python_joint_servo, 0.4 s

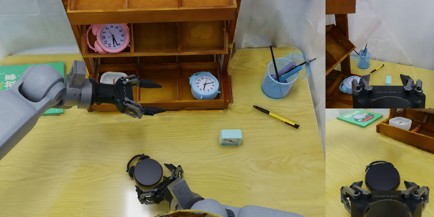R joints -42 53 -52 113 55 -23 42, 368 54 25, 61 46 -65, 61 -80 0, 101. L joints 13 -37 41 -85 -60 8 51, 503 19 237, 8 -94 -33, -98 -13 13, 75. Camera -1 20 1167, 45 0 -89, -1 -100 0
right.servo_j([-0.735, 0.930, -0.911, 1.978, 0.967, -0.410, 0.738])
right.gripper.move(0.101)
left.servo_j([0.226, -0.637, 0.710, -1.483, -1.043, 0.136, 0.891])
left.gripper.move(0.075)

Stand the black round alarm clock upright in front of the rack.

right.servo_j([-0.729, 0.945, -0.911, 1.957, 0.967, -0.407, 0.728])
right.gripper.move(0.102)
left.gripper.move(0.076)
